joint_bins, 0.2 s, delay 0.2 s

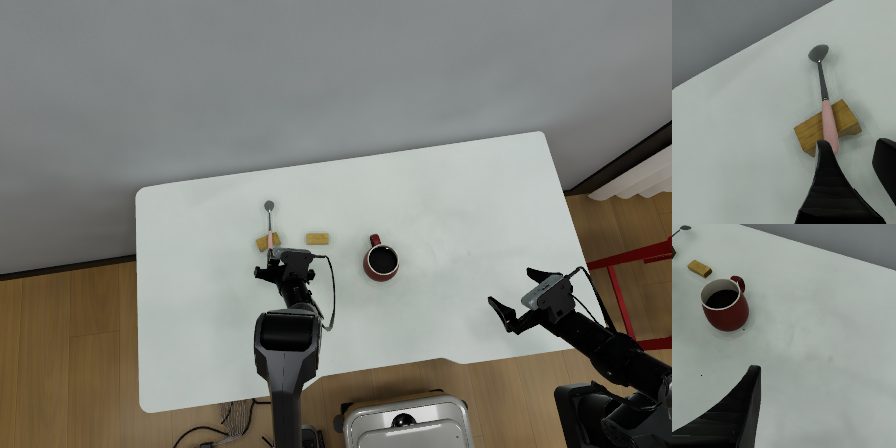R joints 22 75 -17 -1 -12 0, 266 -175 253, 67 35 -65, 43 -90 -5, 99. L joints -11 137 -49 -33 -51 42, 445 300 78, 79 22 -57, -9 -88 -47, 31. Camera 194 213 1159, 27 -6 -96, -15 -99 2

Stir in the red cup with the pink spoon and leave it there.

128 128 128 128 128 128 255 135 145 119 141 114 119 76
